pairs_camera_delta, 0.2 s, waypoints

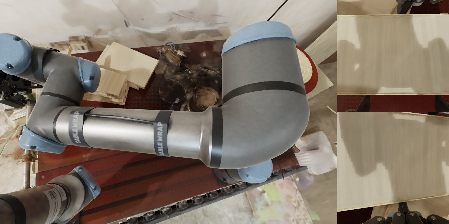R -381 -101 601, -22 4 97, -21 -98 0, 0. L -507 -73 592, 24 24 94, 26 92 -30, 88. Camera 748, 12 -34 -93

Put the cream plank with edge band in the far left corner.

R: position x=-25 y=-12 z=+0 rotation rx=-0.3 ry=-0.8 rz=+0.0 grip=-1 | L: position x=-17 y=-14 z=+5 rotation rx=+0.1 ry=+0.5 rz=-0.1
